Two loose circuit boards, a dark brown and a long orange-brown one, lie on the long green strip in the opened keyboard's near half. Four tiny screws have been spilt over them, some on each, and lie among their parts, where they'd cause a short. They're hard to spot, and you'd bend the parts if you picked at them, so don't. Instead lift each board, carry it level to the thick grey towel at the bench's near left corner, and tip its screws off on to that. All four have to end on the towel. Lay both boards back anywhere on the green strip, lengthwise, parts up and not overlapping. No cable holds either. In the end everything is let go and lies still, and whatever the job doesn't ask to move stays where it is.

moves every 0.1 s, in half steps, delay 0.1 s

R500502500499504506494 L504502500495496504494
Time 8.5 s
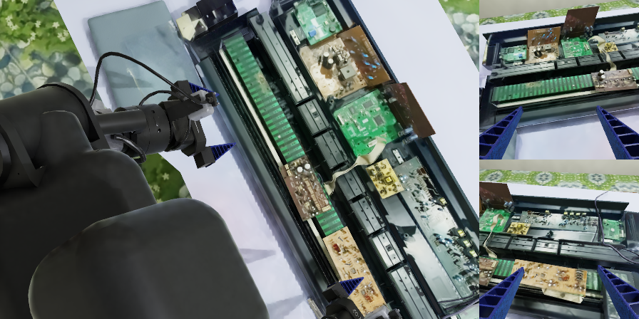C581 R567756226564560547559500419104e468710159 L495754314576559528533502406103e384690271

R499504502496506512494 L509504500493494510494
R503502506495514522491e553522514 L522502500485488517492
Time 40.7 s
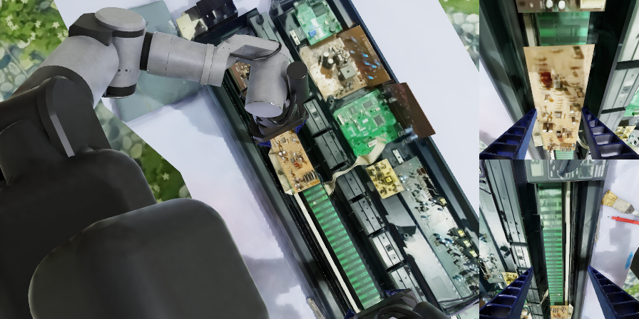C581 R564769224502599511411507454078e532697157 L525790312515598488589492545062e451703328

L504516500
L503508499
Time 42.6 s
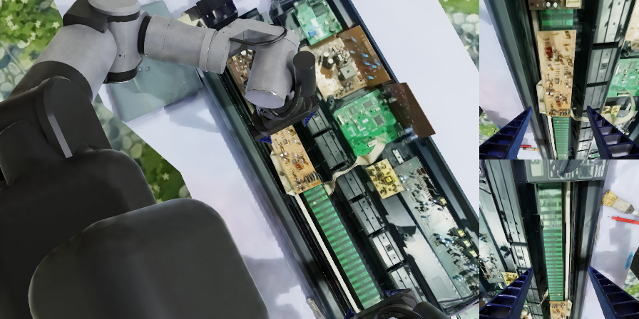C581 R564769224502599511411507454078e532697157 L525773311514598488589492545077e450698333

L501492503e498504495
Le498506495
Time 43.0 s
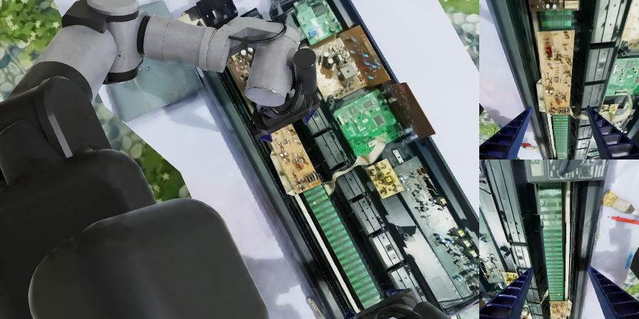C581 R564769224502599511411507454078e532697157 L526771312515598489589492545077e450698333

hold
hold
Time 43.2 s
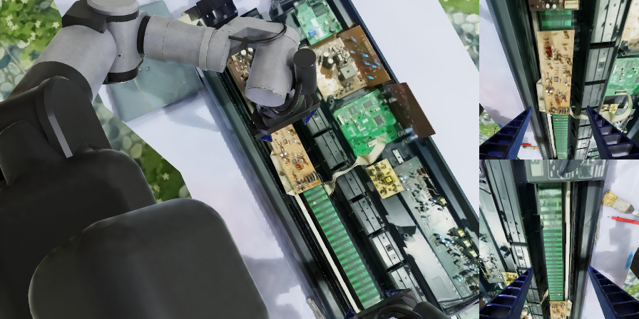C581 R564769224502599511411507454078e532697157 L526771312515598489589492545077e450698333

hold
hold
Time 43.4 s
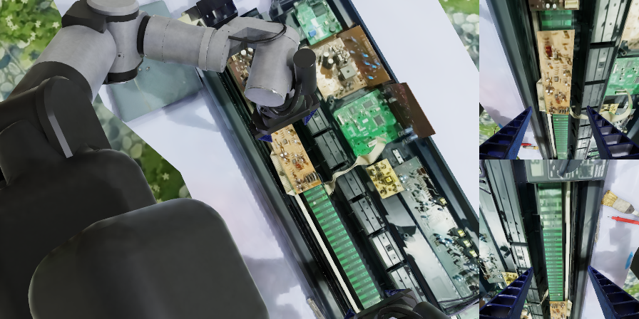C581 R564769224502599511411507454078e532697157 L526771312515598489589492545077e450698333

hold
hold
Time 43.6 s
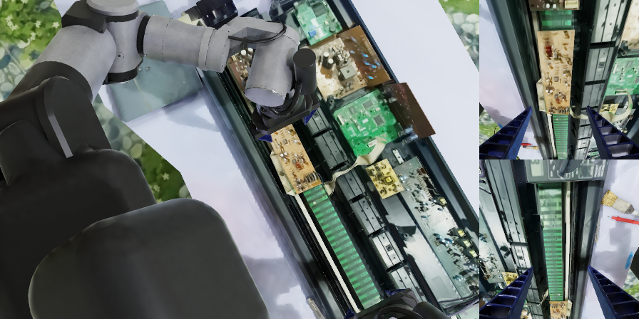C581 R564769224502599511411507454078e532697157 L526771312515598489589492545077e450698333

hold
hold
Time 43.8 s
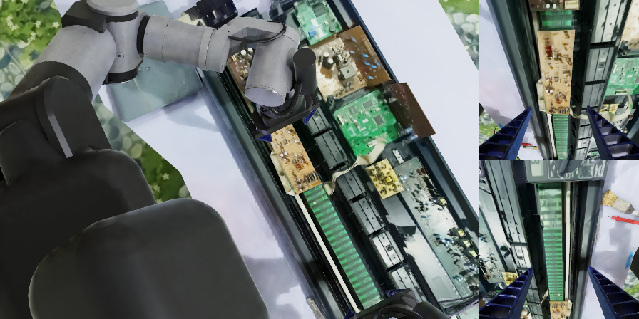C581 R564769224502599511411507454078e532697157 L526771312515598489589492545077e450698333

hold
hold
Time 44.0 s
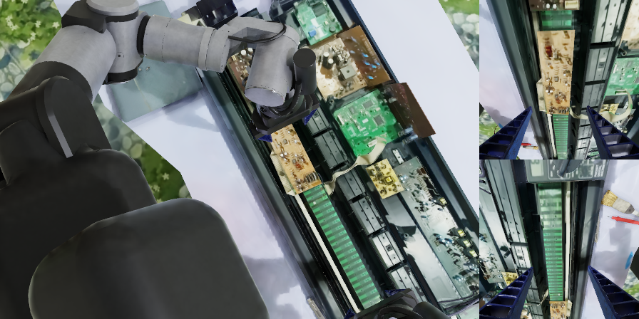C581 R564769224502599511411507454078e532697157 L526771312515598489589492545077e450698333

hold
hold
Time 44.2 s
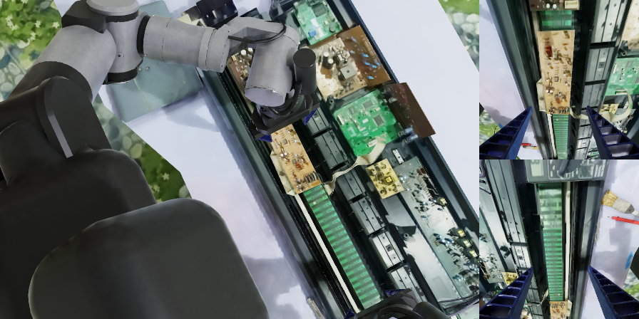C581 R564769224502599511411507454078e532697157 L526771312515598489589492545077e450698333

done
